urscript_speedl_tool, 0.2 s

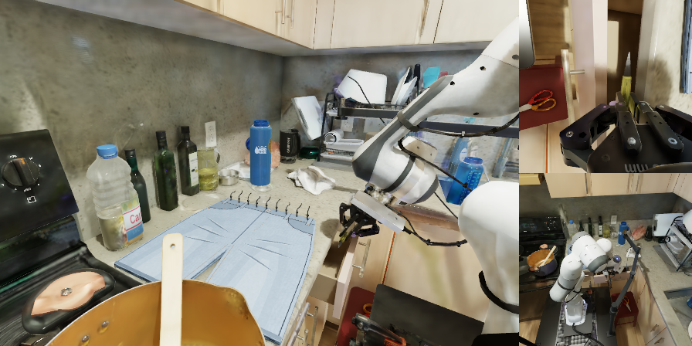R 272 446 667, -38 90 19, -79 -43 43, 14. Camera 432, 0 34 94, 100 -1 0

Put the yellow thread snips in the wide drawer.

speedl(in_tool([0.001, -0.003, 0.002, 0.01, -0.01, -0.01]), a=5)
rq_move(255)
